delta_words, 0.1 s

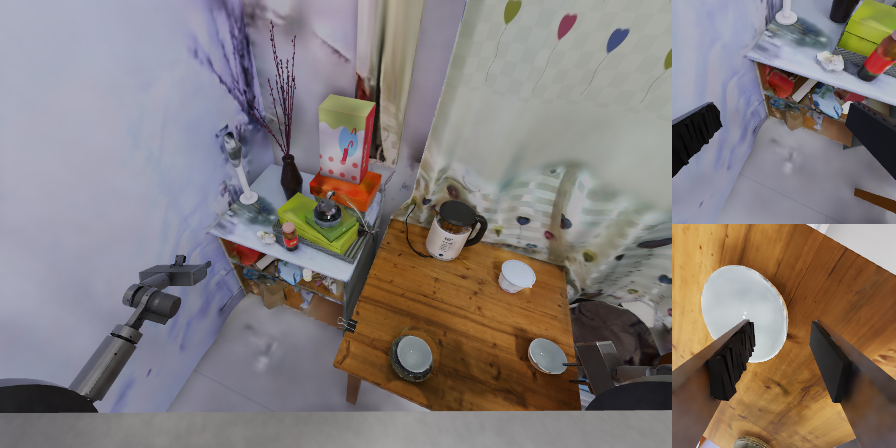R 719 991 251, -2 96 29, 9 29 -95, 40. L -515 866 578, 2 66 75, 100 -2 -1, 96. Base. Camera 1104, -1 75 66, 100 1 0

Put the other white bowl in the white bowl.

R left 2 down 7 away 1 tipaway 0 open 1 L right 0 B500500500
